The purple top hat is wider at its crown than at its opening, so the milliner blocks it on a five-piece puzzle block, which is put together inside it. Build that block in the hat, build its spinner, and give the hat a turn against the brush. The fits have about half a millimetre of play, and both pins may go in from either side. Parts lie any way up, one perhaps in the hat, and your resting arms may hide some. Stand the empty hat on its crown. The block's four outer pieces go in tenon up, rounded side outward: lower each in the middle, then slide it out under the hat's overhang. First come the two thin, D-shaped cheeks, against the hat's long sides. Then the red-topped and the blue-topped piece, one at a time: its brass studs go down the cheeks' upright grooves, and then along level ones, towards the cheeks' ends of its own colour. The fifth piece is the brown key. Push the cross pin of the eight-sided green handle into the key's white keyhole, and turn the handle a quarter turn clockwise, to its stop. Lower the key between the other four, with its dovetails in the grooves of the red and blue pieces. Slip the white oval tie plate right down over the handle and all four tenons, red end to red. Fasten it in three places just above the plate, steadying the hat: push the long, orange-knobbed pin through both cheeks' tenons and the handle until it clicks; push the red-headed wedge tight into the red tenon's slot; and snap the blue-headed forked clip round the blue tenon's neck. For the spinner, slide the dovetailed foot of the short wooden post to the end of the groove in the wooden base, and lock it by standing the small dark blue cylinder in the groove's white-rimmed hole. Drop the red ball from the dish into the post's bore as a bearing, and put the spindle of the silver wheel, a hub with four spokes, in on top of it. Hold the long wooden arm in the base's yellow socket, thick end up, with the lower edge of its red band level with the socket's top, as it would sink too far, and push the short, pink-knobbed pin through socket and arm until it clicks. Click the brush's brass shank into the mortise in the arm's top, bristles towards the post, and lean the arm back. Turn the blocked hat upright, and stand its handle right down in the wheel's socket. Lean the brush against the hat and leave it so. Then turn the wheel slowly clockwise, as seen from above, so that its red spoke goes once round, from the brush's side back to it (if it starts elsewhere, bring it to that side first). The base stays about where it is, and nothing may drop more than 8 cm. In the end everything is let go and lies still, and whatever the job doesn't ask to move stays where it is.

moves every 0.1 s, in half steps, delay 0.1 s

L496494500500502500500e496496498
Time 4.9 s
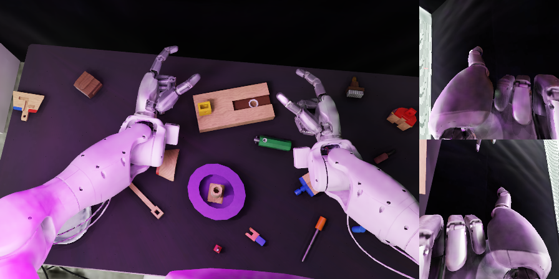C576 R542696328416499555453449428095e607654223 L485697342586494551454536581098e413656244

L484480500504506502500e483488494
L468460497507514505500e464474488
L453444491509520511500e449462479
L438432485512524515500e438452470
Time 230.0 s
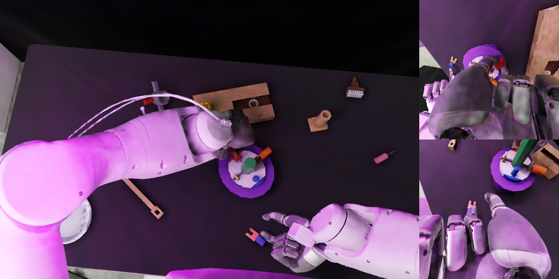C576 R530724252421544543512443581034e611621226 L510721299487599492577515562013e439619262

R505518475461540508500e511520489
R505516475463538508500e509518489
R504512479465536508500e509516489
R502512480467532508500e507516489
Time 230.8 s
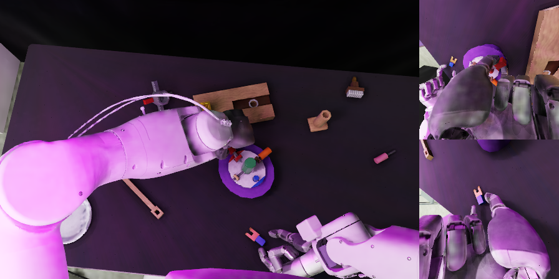C576 R532730243440562551559491580034e615627222 L510721299487599492577515562013e439619262

R499502494486516503500e504506496
R502502496490512503500e502504496
R502502498494506503500e502502498
Re500502500
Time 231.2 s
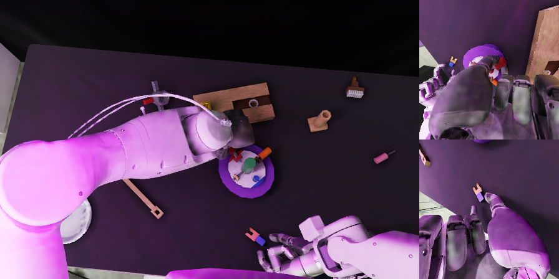C576 R532730242444565551567500574034e615629221 L510721299487599492577515562013e439619262

hold
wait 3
R494508505500502500494
R491514509500502500494
R491516507
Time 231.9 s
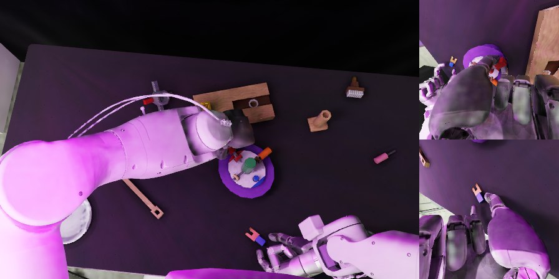C576 R532731242444565551568501574033e615629222 L510721299487599492577515562013e439619262

R492516505
R494514505
R494510503
R496506502
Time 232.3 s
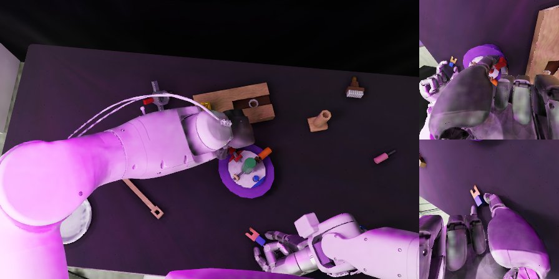C576 R530735243444565551568501574031e613632224 L510721299487599492577515562013e439619262

R498504502
R498506502500500500488e503512494
R498508500500500500488e503514494
R502506498500500500478
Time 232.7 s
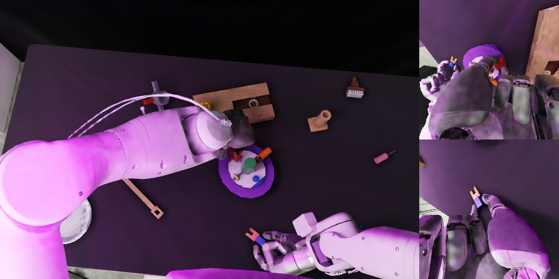C576 R530736243444566551568501573018e613633224 L510721299487599492577515562013e439619262

R500502500500500500483
R500500502500500500490
R500500500500500500490
R500500500500500500490
R500492500
R500484500
